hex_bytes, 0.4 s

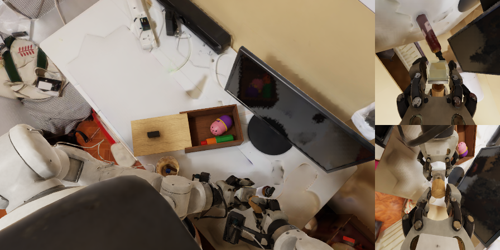R 190 818 6, -19 86 48, 17 -45 88, 35. L 180 894 47, 87 49 10, 15 -44 89, 48. Camera 1041, 0 96 27, 100 0 0

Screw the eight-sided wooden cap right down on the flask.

7FF7F885E800800800FFF801805801800800800F65
